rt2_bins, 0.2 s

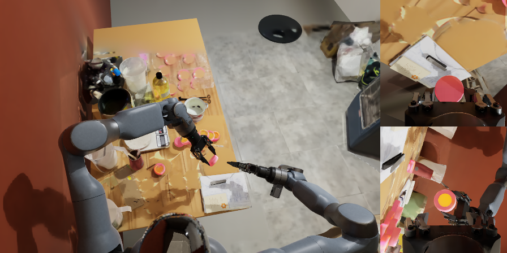R 424 -180 133, 17 97 15, -36 -8 93, 69. L 430 -97 144, -34 -59 -73, 86 -50 1, 53. Camera 16 -27 1146, 49 3 -87, 7 -100 1

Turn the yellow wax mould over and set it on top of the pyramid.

0 128 129 128 128 128 128 81 128 128 128 128 128 128 152
